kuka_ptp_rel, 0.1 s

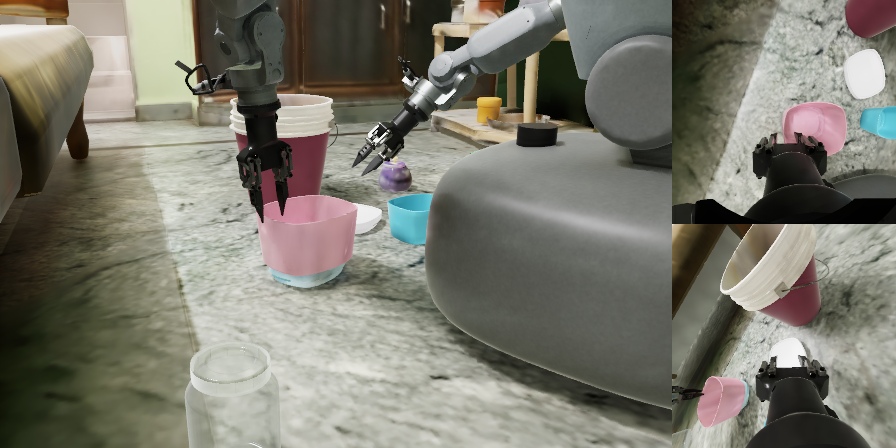R joints -19 55 -37 55 90 -30 -10, 593 -138 119, 42 56 -72, 13 -82 -56, 49. L joints -20 -45 98 -80 -134 35 -23, 433 267 136, -2 -10 -100, -7 -99 10, 40. Camera -342 909 448, 66 -68 -32, -72 -70 0

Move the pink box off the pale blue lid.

R: GRIP(48.0)
L: PTP_REL {A1 0.04, A2 -0.39, A3 0.57, A4 0.44, A5 -0.07, A6 -0.31, A7 0.51}
L: GRIP(39.9)
